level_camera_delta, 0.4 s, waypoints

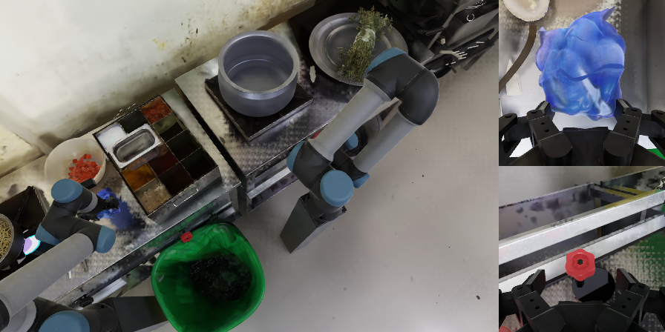R 273 1370 637, -53 83 14, -80 -44 -40, 85. L -560 1162 290, 0 100 0, 85 0 53, 67. Camera 1214, 0 92 39, 100 0 0

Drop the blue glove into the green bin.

R500500500500500500499 L624430422500488500486
